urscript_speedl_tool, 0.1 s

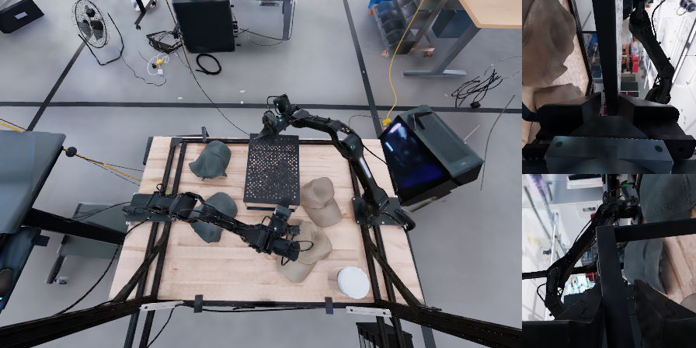R -8 764 540, -80 9 -59, 11 99 0, 17. L 101 767 247, 43 10 90, 7 -99 8, 18. Camera 927, 0 90 43, 100 0 0

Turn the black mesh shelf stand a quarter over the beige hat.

speedl(in_tool([0.004, 0.063, 0.005, 0.00, 0.00, 0.00]), a=5) # right
rq_move(215) # right
speedl(in_tool([0.000, -0.058, 0.007, 0.00, 0.00, 0.00]), a=5) # left
rq_move(216) # left
